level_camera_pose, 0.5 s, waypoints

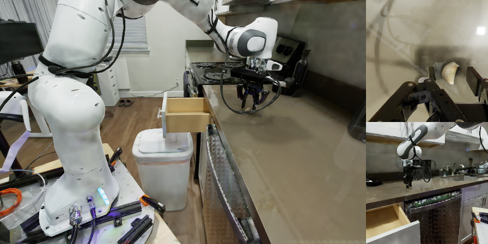R 295 331 728, -2 100 -1, -69 0 72, 47. Camera 350, 0 49 87, 100 0 0
R574583432498600499431500572047

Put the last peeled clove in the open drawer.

R573585432500600500431500572046
